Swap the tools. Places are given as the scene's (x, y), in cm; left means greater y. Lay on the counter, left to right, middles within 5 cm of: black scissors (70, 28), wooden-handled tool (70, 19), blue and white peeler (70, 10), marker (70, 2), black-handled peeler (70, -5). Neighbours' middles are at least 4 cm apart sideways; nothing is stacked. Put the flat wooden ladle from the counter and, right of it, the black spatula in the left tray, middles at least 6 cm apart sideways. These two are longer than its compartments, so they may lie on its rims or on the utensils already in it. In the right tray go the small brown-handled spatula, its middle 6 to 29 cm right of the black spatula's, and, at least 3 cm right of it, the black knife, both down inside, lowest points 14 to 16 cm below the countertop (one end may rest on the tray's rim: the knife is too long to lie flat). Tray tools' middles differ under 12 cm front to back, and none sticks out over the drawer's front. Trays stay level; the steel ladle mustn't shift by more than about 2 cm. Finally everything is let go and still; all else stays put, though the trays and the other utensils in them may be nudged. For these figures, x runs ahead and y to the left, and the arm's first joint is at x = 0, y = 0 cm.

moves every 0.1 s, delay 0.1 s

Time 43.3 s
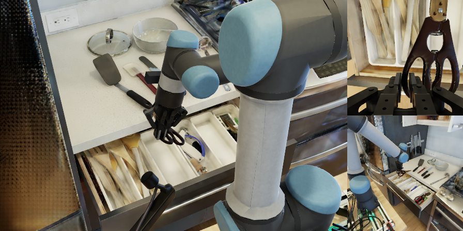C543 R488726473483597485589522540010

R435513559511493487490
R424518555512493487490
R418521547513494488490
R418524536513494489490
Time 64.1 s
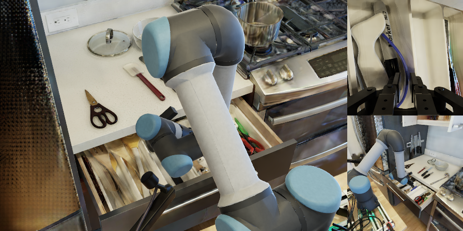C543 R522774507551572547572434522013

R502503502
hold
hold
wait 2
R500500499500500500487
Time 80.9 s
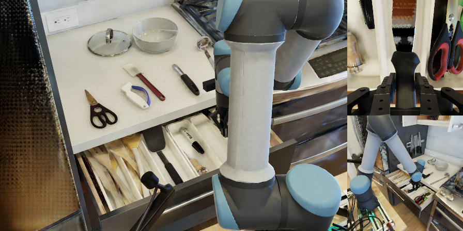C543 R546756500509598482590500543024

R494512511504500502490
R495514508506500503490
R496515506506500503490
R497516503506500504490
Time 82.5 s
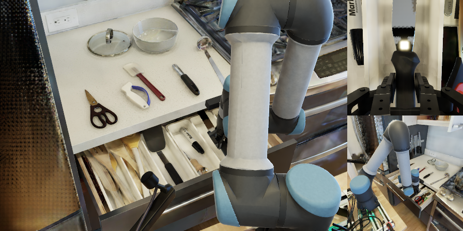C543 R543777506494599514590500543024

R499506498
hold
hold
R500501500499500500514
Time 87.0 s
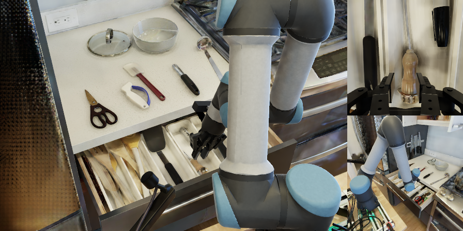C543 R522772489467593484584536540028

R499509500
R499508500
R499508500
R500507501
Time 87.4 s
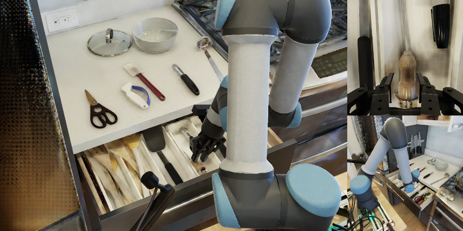C543 R522776489467593484584536540028

R499506501
R499506501
R499505500
R499506500
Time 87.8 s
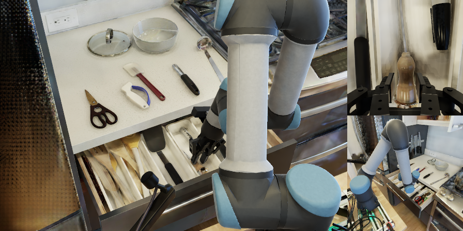C543 R522777489467593484584536540028

R499505500
R499505500
R499503500
R501502501501500498500
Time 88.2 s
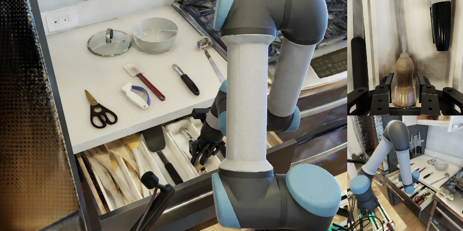C543 R522779489468593484584536540028

R502501502502500495500
R502501502502500495500
R502500501502500496500
R502499502503500496500
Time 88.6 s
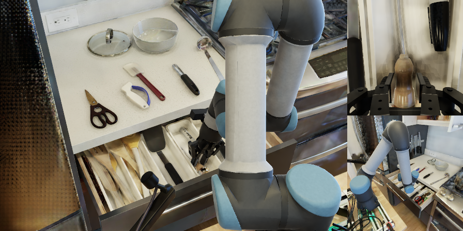C543 R522779489472595486586531541028

R503498502503500494500
R503498502503500494500
R503498501503500494500
R503498502503500495500
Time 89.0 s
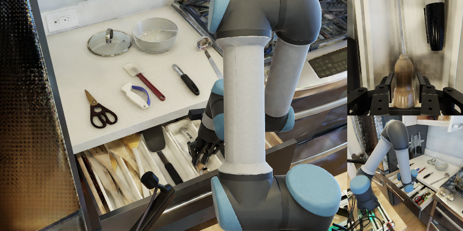C543 R523779490479597489588524542028

R503498502503500494500
R503498502503500494500
R503497502503500494500
R503497502503500496500
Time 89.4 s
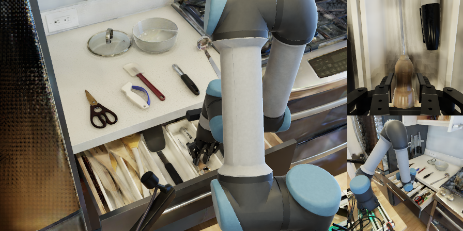C543 R524779490486599493589516543028

R502498501
hold
hold
hold
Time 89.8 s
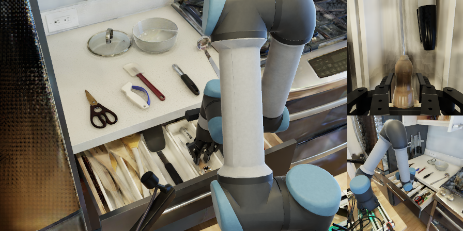C543 R524779490488599494589513543028

R500500499501500497500
R499501498502500495500
R498505498502500496500
R499509498
R500508499
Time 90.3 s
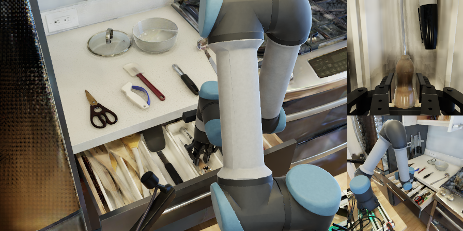C543 R524780490492600496590509543028

R500504499
hold
hold
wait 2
R500499500500500500472
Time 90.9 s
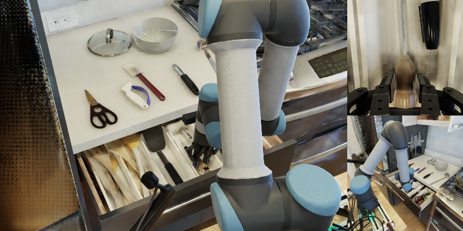C543 R524781490492600496590509543028

R500497501500500500472
R500497501500500500473
R500498500500500500476
R502484497499500499476
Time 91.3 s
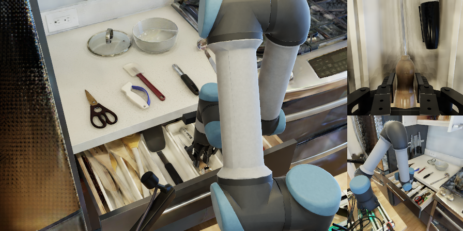C543 R524780490492600496590509543024

R503468493498500498476
R507449487494500496490
R509442482490500494490
R510436481490500494490
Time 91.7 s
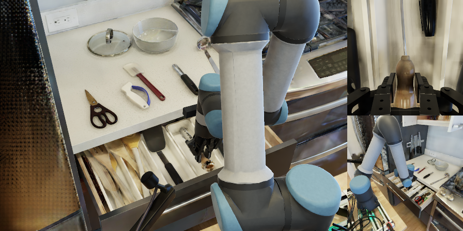C543 R526766485496599488590508543024

R508436483492500495490
R505435489499500498490
R503435495505499501490
R501445499509499502490
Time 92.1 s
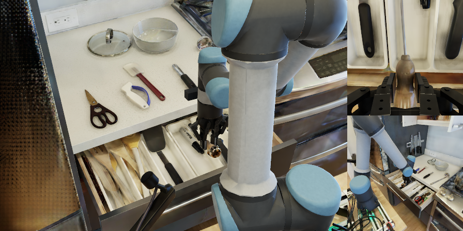C543 R528743480500599484590507543024

R501456500507500502490
R500477499504500501490
R500490500
R500499500
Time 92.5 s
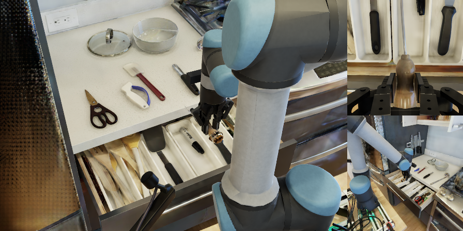C543 R529732480498600491590506544024

hold
hold
R497498504
R486497517
R469495534501500501490
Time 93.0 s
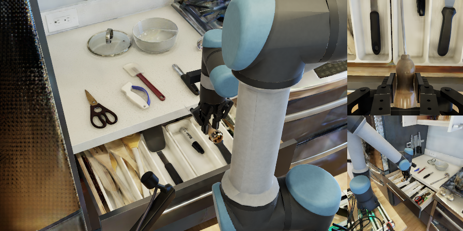C543 R527731482498600491590506544024

R450495548502501501490
R434496555502501502490
R420500556502500502490
R410504553502500502490
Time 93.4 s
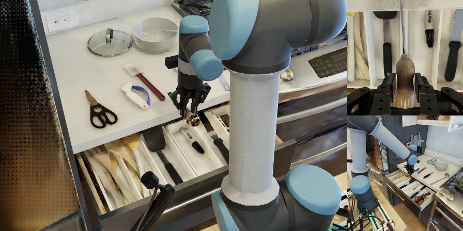C543 R505730501496600493590506543024

R404508544502500502490
R406511534501500502490
R415513522501500503490
R432512513
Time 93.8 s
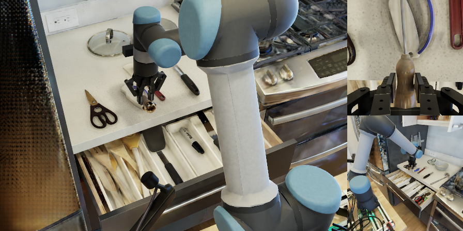C543 R472733515493600496590508543024

R456509506
R480505502
R495502500
hold
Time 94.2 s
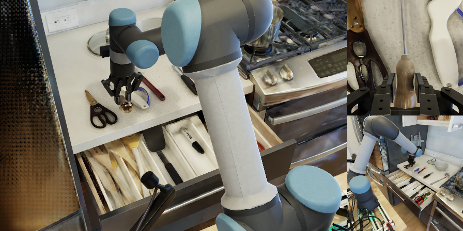C543 R461735517492600496590508543024

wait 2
R499505500
R499509500
R499511500
R500512499
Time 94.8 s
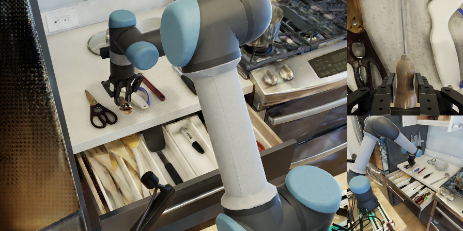C543 R460737517492600496590508543024

R500512499
R500513499
R500509499
R500505499
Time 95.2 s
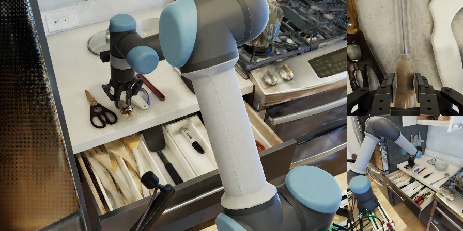C543 R460741517492600496590508543024

R500502498
R500502498
R500502499500500500514
R500501499500500500511
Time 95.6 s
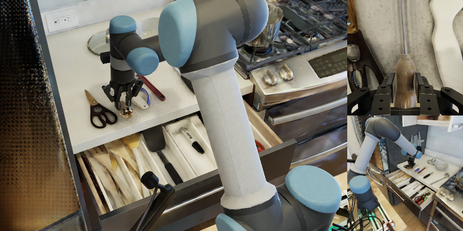C543 R460741517492600496590508543024

R500501499500500500511
R500501499500500500505
hold
hold
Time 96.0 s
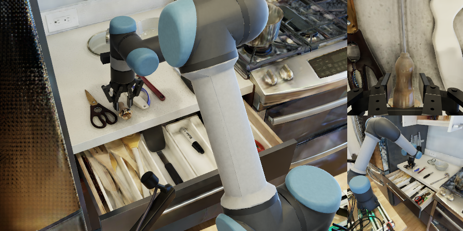C543 R460741517492600496590508543035

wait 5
R502488499
R503477498
R513466490500500500485
R522464483500500500485
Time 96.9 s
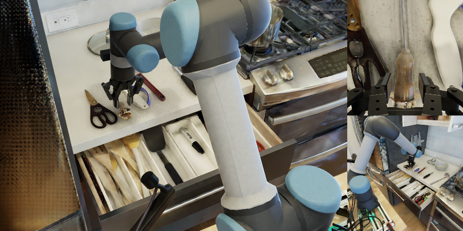C543 R462735515493600496590508543034

R530463477500500500485
R532464477
R532466476
R532467477
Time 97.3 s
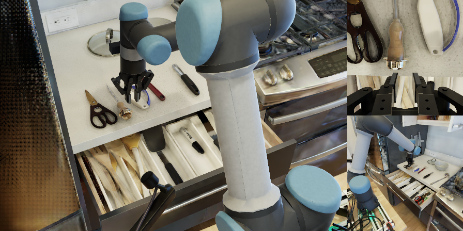C543 R473723506493600496590508543019

R526473481
R521478486
R511487493
R505493498
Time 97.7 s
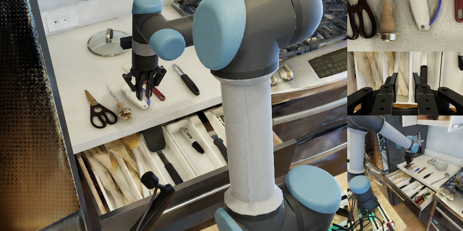C543 R480716500493600496590508543019

R501497501
R501497501
R501498501
R501498501
R500498501
R500498501
R503504502
R511520506503500497500
R524541511505500492500
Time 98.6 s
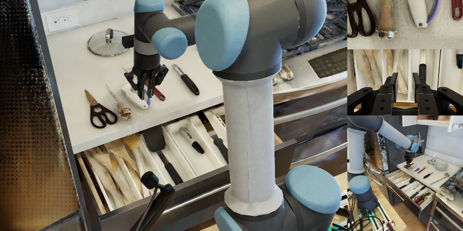C543 R483719501495600498590506543019

R537560513507500488500
R548571511507500485500
R555575507508500483500
R560573501508500482500
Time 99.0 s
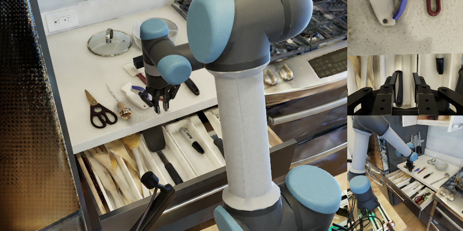C543 R497740505511599507589488543019

R562566495508500482500
R559556489507501483500
R552543487505501485500
R541531487504501488500
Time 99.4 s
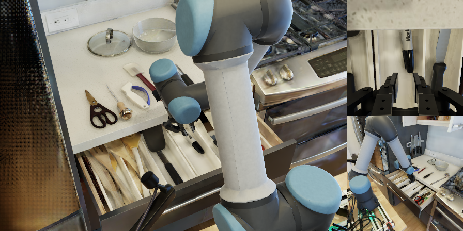C543 R518761503531594516585465540019

R527518490502500492500
R513509494501500496500
R504504498
R501503499
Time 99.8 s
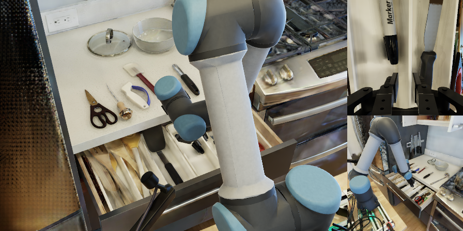C543 R525765501537591518582458539019

R501502499
R501502499
R501502499
hold
hold
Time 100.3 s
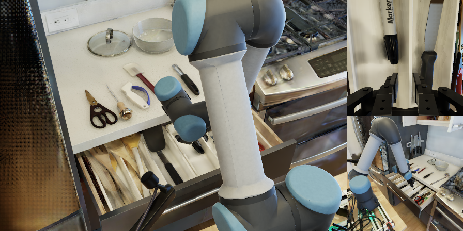C543 R525765501538591518582458539019

hold
R500505499
R500510499
R500514499
R500514500
R499514501
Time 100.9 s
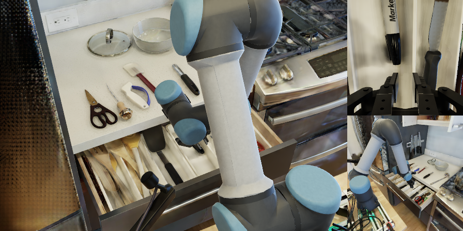C543 R525770500538591517582458539019

R499513501
R499513501
R499513501
R499514502
